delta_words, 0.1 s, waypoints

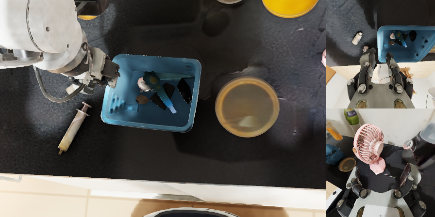R 254 534 182, -30 28 91, 95 4 30, 120. L -248 597 242, 0 100 6, 99 1 -16, 26. Camera 699, -22 93 29, 97 23 0

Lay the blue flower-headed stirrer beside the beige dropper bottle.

L right 51 up 1 near 19 tipaway 1 ccw 20 open 11
